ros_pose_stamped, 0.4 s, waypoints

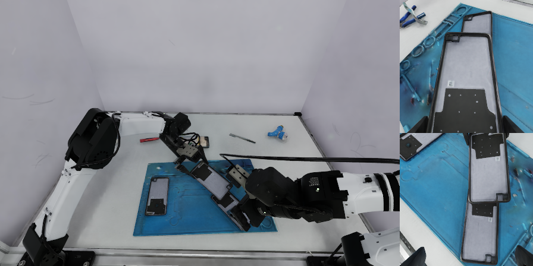R 140 -114 124, 46 44 -77, 73 -68 5, 89. L 307 8 68, -40 -69 -60, -70 65 -29, 74. Camera -168 5 656, 76 1 -65, 2 -100 1
right_pose: {position: {x: 0.1397, y: -0.1135, z: 0.1236}, orientation: {x: -0.859, y: -0.386, z: -0.317, w: 0.114}}
right_gripper: {position: 0.0891}
left_pose: {position: {x: 0.3069, y: 0.0083, z: 0.0682}, orientation: {x: 0.298, y: -0.843, z: 0.291, w: 0.340}}
left_gripper: {position: 0.0738}

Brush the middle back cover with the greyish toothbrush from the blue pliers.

right_pose: {position: {x: 0.1430, y: -0.1665, z: 0.1160}, orientation: {x: -0.824, y: -0.485, z: -0.263, w: 0.129}}
right_gripper: {position: 0.0897}
left_pose: {position: {x: 0.3625, y: -0.0149, z: 0.1214}, orientation: {x: 0.273, y: -0.820, z: 0.429, w: 0.261}}
left_gripper: {position: 0.0628}
